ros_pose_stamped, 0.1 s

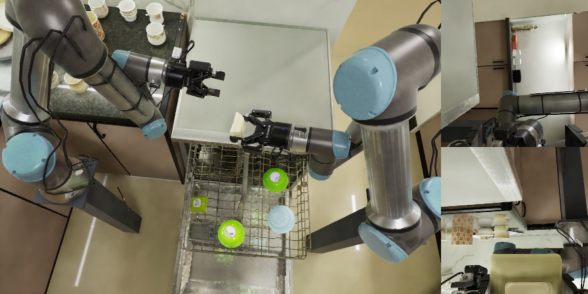R 181 3 154, 17 97 -20, -98 18 1, 70. L 286 52 215, -4 -99 -14, -5 -14 99, 88. Camera -240 19 940, 41 2 -91, 10 -99 2
right_pose: {position: {x: 0.1808, y: 0.0031, z: 0.1541}, orientation: {x: -0.496, y: 0.594, z: 0.408, w: 0.484}}
right_gripper: {position: 0.0703}
left_pose: {position: {x: 0.2860, y: 0.0524, z: 0.2153}, orientation: {x: 0.756, y: -0.033, z: 0.000, w: 0.654}}
left_gripper: {position: 0.0876}

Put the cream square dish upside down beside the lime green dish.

right_pose: {position: {x: 0.1305, y: 0.0152, z: 0.0603}, orientation: {x: -0.562, y: 0.639, z: 0.340, w: 0.401}}
right_gripper: {position: 0.0306}
left_pose: {position: {x: 0.3831, y: 0.0851, z: 0.1875}, orientation: {x: 0.843, y: -0.001, z: 0.088, w: 0.530}}
left_gripper: {position: 0.0834}
